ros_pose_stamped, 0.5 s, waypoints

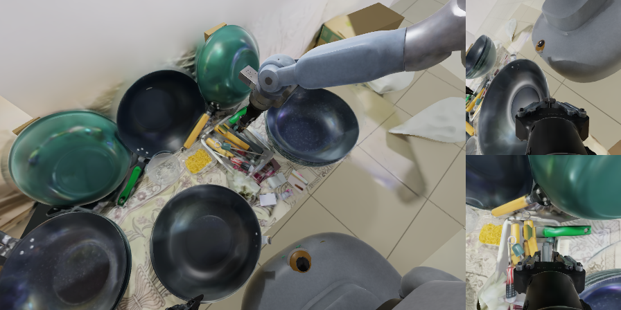R 612 -81 61, 18 18 -97, 30 -94 -12, 28. L 221 290 73, 13 -65 -75, -70 48 -54, 3. Camera 271 168 746, 35 -22 -91, -51 -86 1
right_pose: {position: {x: 0.6118, y: -0.0813, z: 0.0614}, orientation: {x: -0.981, y: -0.146, z: -0.102, w: 0.079}}
right_gripper: {position: 0.0277}
left_pose: {position: {x: 0.2209, y: 0.2898, z: 0.0727}, orientation: {x: 0.376, y: -0.855, z: 0.348, w: 0.076}}
left_gripper: {position: 0.0033}

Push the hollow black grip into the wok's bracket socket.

right_pose: {position: {x: 0.6087, y: -0.0783, z: 0.0202}, orientation: {x: -0.981, y: -0.147, z: -0.101, w: 0.079}}
right_gripper: {position: 0.0289}
left_pose: {position: {x: 0.2189, y: 0.2898, z: 0.0710}, orientation: {x: 0.376, y: -0.856, z: 0.346, w: 0.077}}
left_gripper: {position: 0.0000}
